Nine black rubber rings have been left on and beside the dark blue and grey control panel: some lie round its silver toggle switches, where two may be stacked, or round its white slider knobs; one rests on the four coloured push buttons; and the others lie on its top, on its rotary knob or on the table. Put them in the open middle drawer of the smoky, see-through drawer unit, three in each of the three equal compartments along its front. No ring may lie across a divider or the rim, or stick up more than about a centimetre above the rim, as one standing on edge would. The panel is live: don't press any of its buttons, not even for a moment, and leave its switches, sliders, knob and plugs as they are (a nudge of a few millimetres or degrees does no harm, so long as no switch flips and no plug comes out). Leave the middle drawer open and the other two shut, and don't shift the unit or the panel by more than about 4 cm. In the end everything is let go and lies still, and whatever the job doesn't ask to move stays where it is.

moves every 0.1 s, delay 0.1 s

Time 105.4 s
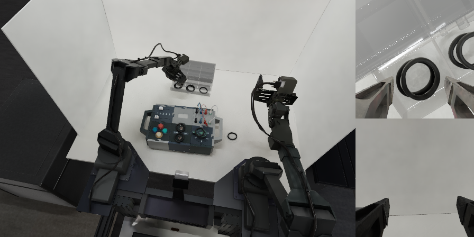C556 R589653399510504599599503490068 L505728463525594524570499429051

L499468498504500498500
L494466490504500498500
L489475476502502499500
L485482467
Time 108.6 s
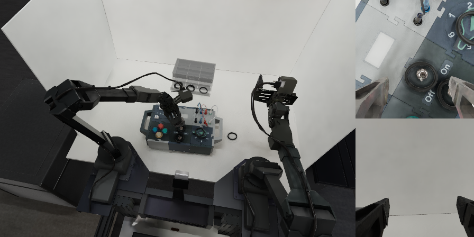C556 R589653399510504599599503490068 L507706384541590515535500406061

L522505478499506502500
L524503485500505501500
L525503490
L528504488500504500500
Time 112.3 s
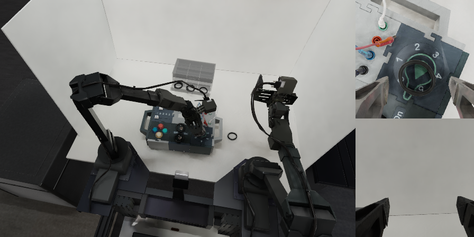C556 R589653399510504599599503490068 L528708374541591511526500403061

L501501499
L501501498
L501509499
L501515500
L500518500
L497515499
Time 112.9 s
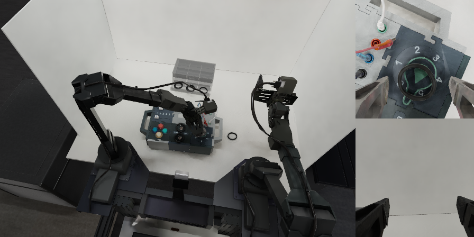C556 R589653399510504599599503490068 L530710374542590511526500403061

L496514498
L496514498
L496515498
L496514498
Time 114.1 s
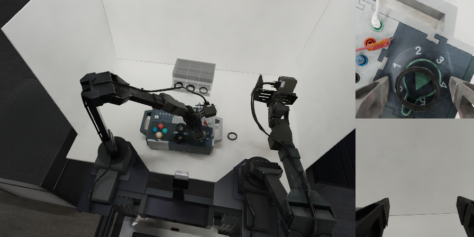C556 R589653399510504599599503490068 L530716374542590511526500403061

L495505499
L495505499
L495505499
L495505499
L495506498
L496504499
L497504499
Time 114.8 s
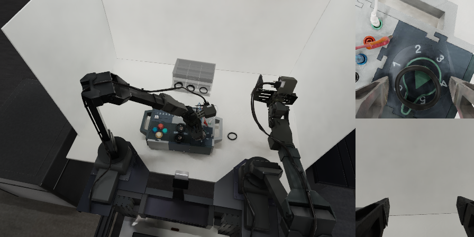C556 R589653399510504599599503490068 L530717374542590511526500403061

L497503499
L497504499
L497504499
L497503499
L497504499
L497504499
L497504499
L497504499
L497503499
L498503500
L498502500
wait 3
L499501500499500500463
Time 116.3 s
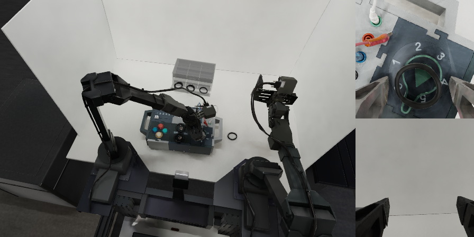C556 R589653399510504599599503490068 L529717374541591511526500403061

L500500499499500500463
L499500500500500500477
L499500501500500500479
L499500501500500500479
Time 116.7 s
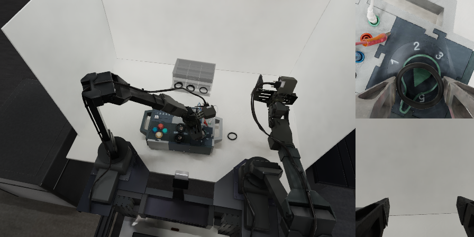C556 R589653399510504599599503490068 L529718374541591510525499403046

L500500501500499500479
L504492503501499497490
L509484505502499495490
L509475504501499495490
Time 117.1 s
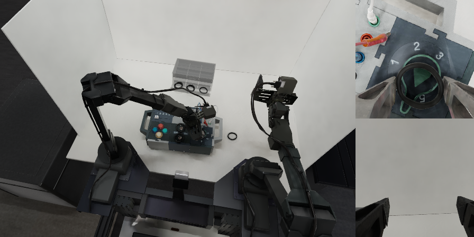C556 R589653399510504599599503490068 L529717374542590510525500403046

L506468504501499496490
L505460503501499497490
L505454504501498498490
L504444508500496498490
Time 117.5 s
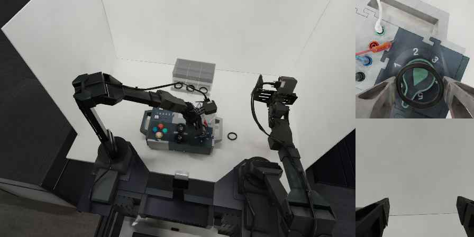C556 R589653399510504599599503490068 L530708374543589511525500403046

L505436511500495498490
L506433520501493498490
L506433528501491498490
L506447535501490498490
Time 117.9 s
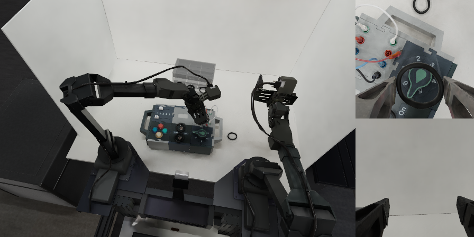C556 R589653399510504599599503490068 L532689378543589513530500405046

L505459539501491498490
L506468541501491498490
L505480528500494499490
L505488529500495499490
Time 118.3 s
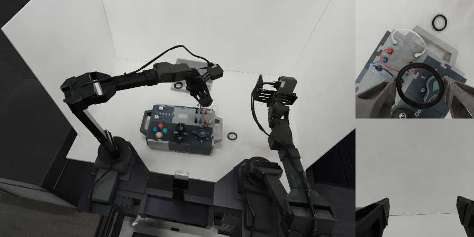C556 R589653399510504599599503490068 L533677390542589518539500408046

L506493535500494499490
L506495544501493499490
L505494533501494498490
L504499531501495499490
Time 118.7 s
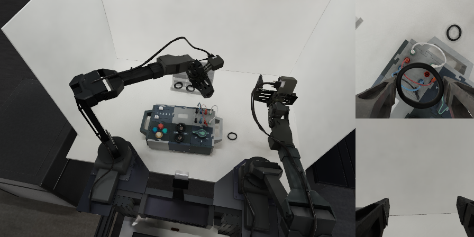C556 R589653399510504599599503490068 L535676401540589520545499411046

L506504533500495499490
L505507541500493499490
L503503532501494499490
L503504531501494499490
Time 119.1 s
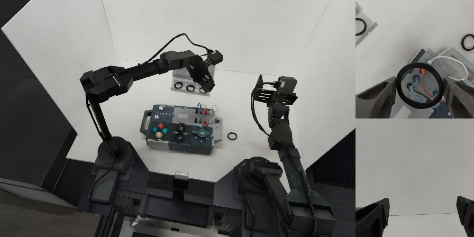C556 R589653399510504599599503490068 L536680412538590521551499414046

L505508534501494499490
L504512540501493499490
L503506530501494498490
L503505530501494498490
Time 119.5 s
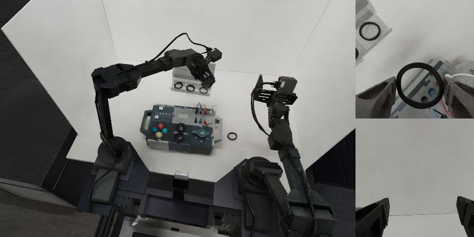C556 R589653399510504599599503490068 L536686422535591523556499417046

L505509533501494499490
L504514537501493499490
L502506529501494499490
L502507529501493498490
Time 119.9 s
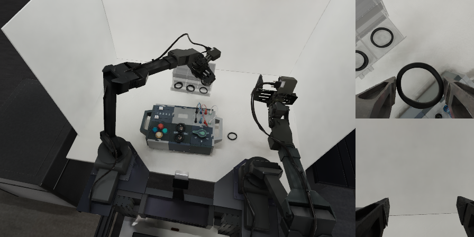C556 R589653399510504599599503490068 L537693432533591524561499421046

L504511531501493498490
L504516536501493499490
L502507528502494499490
L502506526502495498490
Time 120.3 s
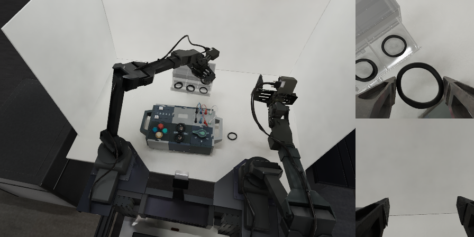C556 R589653399510504599599503490068 L538701441531592526566499425046

L503507525502496498490
L504509525502497498490
L503506524502497498490
L502500519502497497490
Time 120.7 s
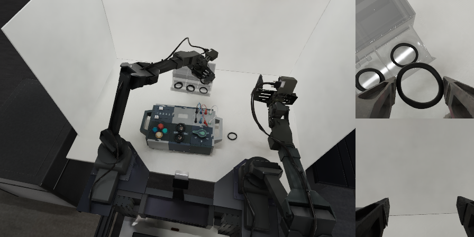C556 R589653399510504599599503490068 L539708448529592527568499427046

L503498513502498497490
L503497511502499497490
L503497510502499498490
L502496510503499498490
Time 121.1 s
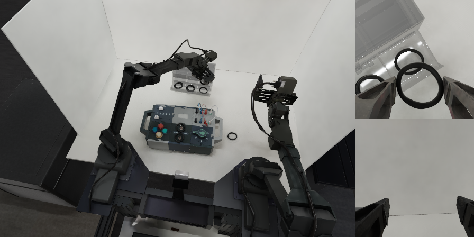C556 R589653399510504599599503490068 L539712451529592527569499428046

L501495510503499498490
L502495510502499498490
L501496510
L500495509
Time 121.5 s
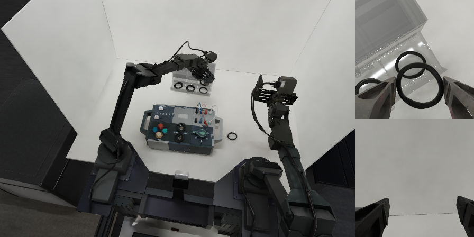C556 R589653399510504599599503490068 L539715452529592527570499428046

L501490508503499498490
L502488507503499498490
L502487506503499498490
L502488505
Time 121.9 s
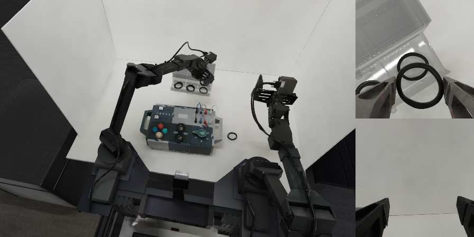C556 R589653399510504599599503490068 L539716452529592527570499428046

L502488505
L501488505
L501488505
L501488505
L502488504
L502488504
L502488504
L501488505
L502488504
L502489504
L502489504
L501489505
L502489504
L501489505
L502490504
L502489504
L502489504
L501489505
L501490503
L501491503
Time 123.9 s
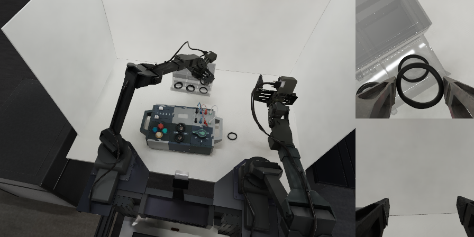C556 R589653399510504599599503490068 L540715453529591528570500429046

L501491503
L501502504
L502512505
L502518505
L500515503
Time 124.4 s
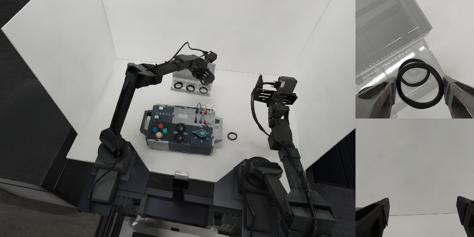C556 R589653399510504599599503490068 L540716454530591530570500429046

L499513503
L499513503
L498514503
L498511502
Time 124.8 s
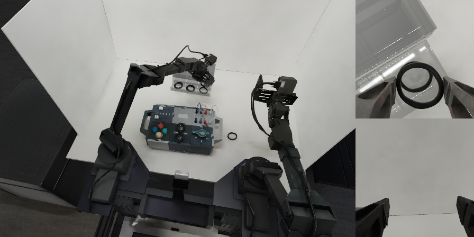C556 R589653399510504599599503490068 L541721455531590530570500429046

L498511501
L498511501
L498512500
L497512501
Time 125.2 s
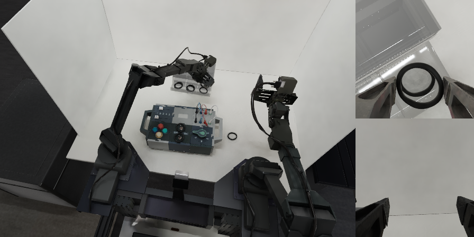C556 R589653399510504599599503490068 L541723456531590530571499429046

L497509500
L497505500
L497504500
L497504500
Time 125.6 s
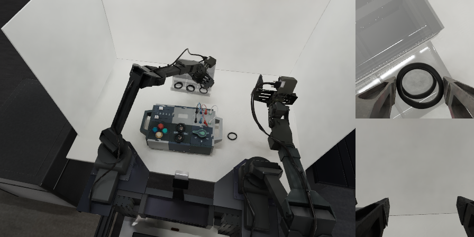C556 R589653399510504599599503490068 L541725456531590530571499429046

L497504499
L498503499
L497503500
L498503499
L498503499
L497503500
L497503500
L498503499
L498503499
L497504499
L497503500
L497503500
L498503499
L498503499
L497504499
L498503499
L497504499
L497504500
L498503499
L498503499
L498503499
L496507499
L496512499
L496511499
L496508499
L496504499
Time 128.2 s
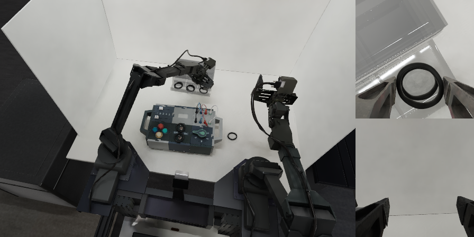C556 R589653399510504599599503490068 L541727456531590530571499429046

L497504498
L498503499499501500514
L498502500499500500508
L498501500499500500505
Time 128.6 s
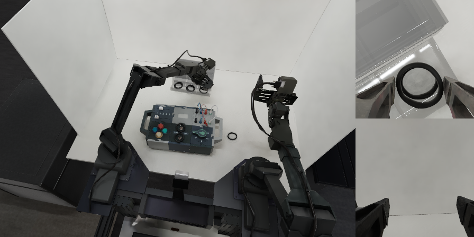C556 R589653399510504599599503490068 L540728456531590530570499429051

L499501500
hold
hold
hold
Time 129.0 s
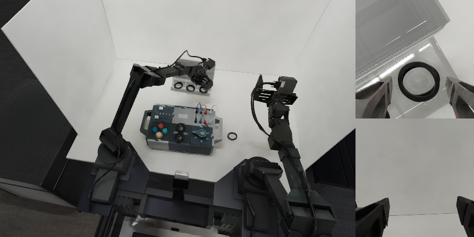C556 R589653399510504599599503490068 L540728456531591529570499429054

L502485503502500499500
L504469506503500498500
L498463502503500498500
L492459497503500497500
L483464489502499498500
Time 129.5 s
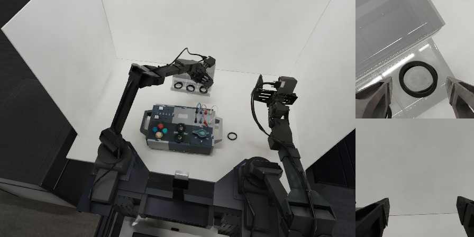C556 R589653399510504599599503490068 L540723455531590529570499429054

L476469481500498499500
L477475482
L477476480498497500500
L475478476497496501500
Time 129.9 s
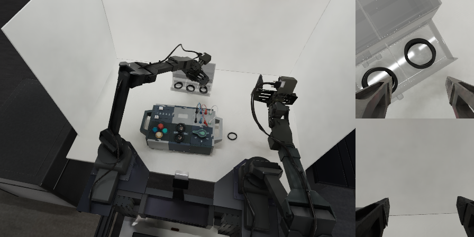C556 R589653399510504599599503490068 L532714450531590529571498430054

L474478473496496501500
L474478471496496501500
L474480469496496501500
L475482468496495501500
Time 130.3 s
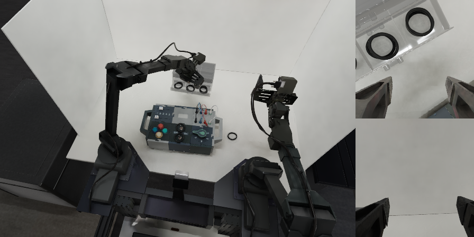C556 R589653399510504599599503490068 L524708441528592526574496432054

L476485467496495502508
L477487465496496503508
L479490463496497503505
L481492460496497503500
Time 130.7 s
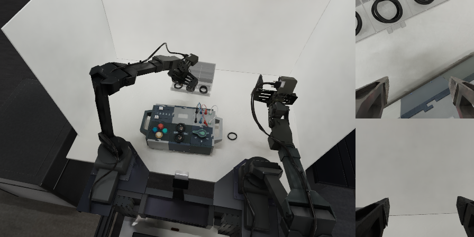C556 R589653399510504599599503490068 L515703430524594523578495438061

L483494458496497504500
L484496458496497504500
L486499457496498504500
L487501456496497505500
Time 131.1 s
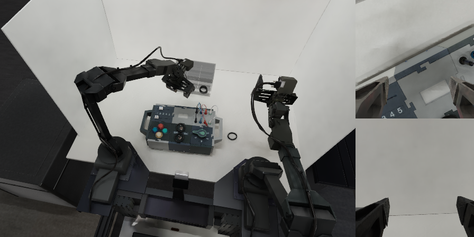C556 R589653399510504599599503490068 L508700417520596520581495442061

L487503456496497505500
L491507456497498505500
L492511457497498505500
L495513457497498505500
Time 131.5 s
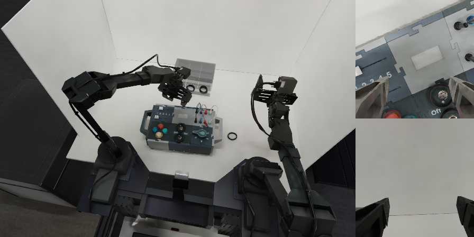C556 R589653399510504599599503490068 L505700403515597517584496446061

L498517462498498504500
L501521469499499504500
L503521476499500503500
L503519480499500503500
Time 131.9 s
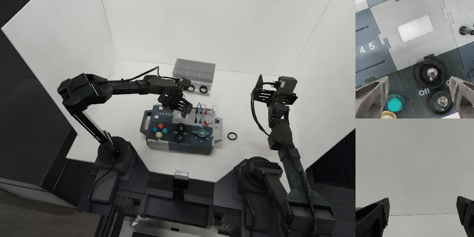C556 R589653399510504599599503490068 L505705392512598516586498449061

L501516486499500503500
L501515490
L500517492499501503500
L501516493
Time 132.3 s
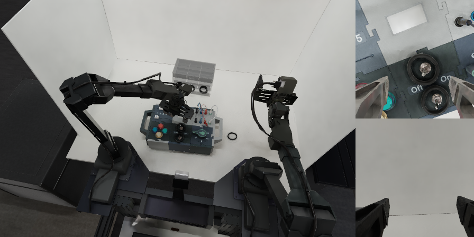C556 R589653399510504599599503490068 L506708388511598516586498450061

L501515493
L501515493
L501514494
L500514493
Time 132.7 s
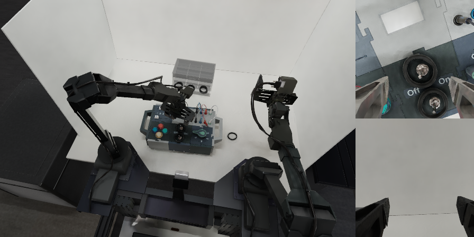C556 R589653399510504599599503490068 L507711387511598515586498450061

L499511494
L498510495
L498508496499500503500
L498507496
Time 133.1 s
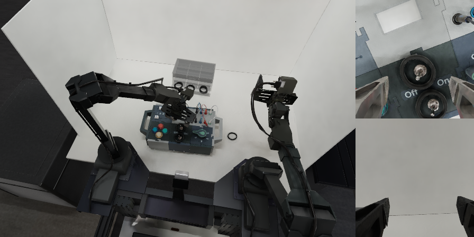C556 R589653399510504599599503490068 L508713386511598515586498450061

L498506496
L499505496
L498506496
L498506496
L499506496
L498506496
L498505497
L498506496
L498506496
L498506497
L498505497
L498506496
L498505497
L498506496
L498505497
L498506496
L498505497
L498506496
L498506496
L498506496
L499505497
L498514496500501502506
L498521495500501502506
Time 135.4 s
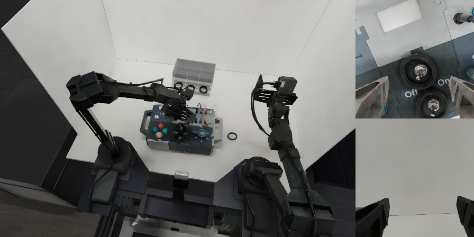C556 R589653399510504599599503490068 L507713386511598515587498450062

L498523495
L497518495
L498515495
L497516495499501503500
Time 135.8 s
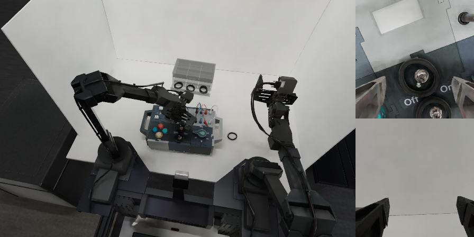C556 R589653399510504599599503490068 L508718386511598516587498450066

L497516496
L497516495
L497513495
L497513495
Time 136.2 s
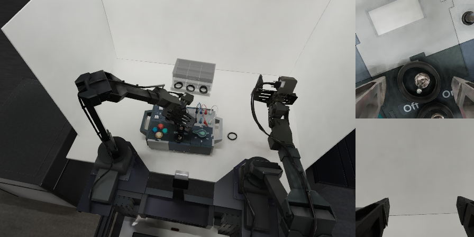C556 R589653399510504599599503490068 L508721386511598516586499450066

L497513495
L496512495
L496509495
L496508495
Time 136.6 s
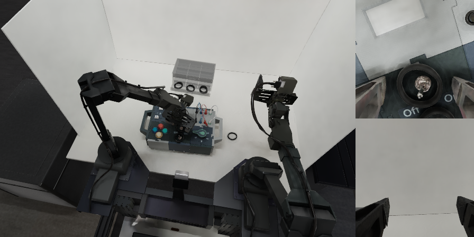C556 R589653399510504599599503490068 L508723386511598516586499450066

L496507495
L496507495
L496507495
L497506496
L496506496
L497506495
L497506495
L496507495
L496507495
L496507495
L497506495
L497506495
L497506495
L496506496
L497506495
L497506495
L497506495
L497506495
L497506495
L497506495
L496506495
L497506495
L497505496
L497505497
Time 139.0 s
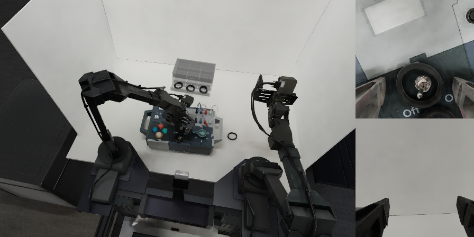C556 R589653399510504599599503490068 L508724386510598516586499450066

L497505498
L496505497
L497505497
L497504497
L497504497499500501460
L496505497499500502460
L497504497499500501472
L497504497499500501481
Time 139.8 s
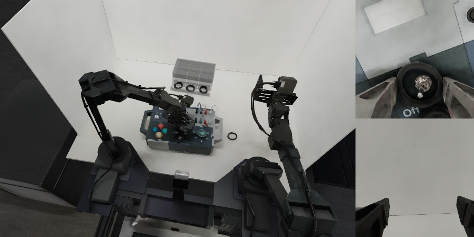C556 R589653399510504599599503490068 L508724386510598516586499450044

L498504497499500501481
L497505497499500502481
L501494499500500500490
L506483502501500497490
L506479502
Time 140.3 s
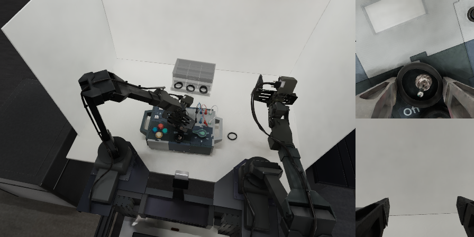C556 R589653399510504599599503490068 L507723386510598516587499450044

L506478501
L503480500
L503481500
L502481500
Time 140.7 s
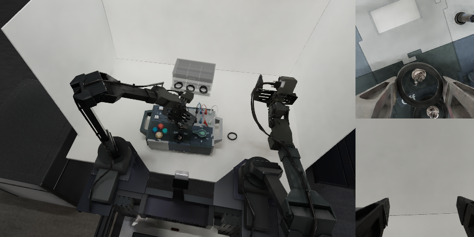C556 R589653399510504599599503490068 L508716386512598516587498450044

L503481500
L503477504
L502472507
L501470522
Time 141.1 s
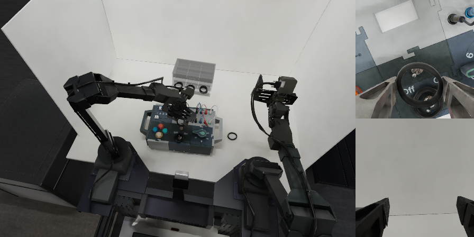C556 R589653399510504599599503490068 L508709386512598516586498450044

L501469537
L501478546
L503487546
L505493544501498500490
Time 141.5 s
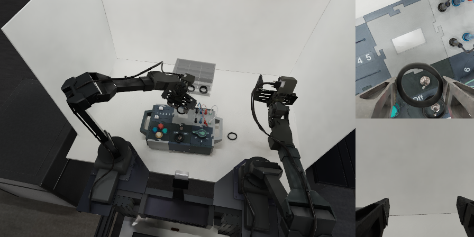C556 R589653399510504599599503490068 L509700397513598516586497449044

L504496530
L506498530
L508500535
L509501543
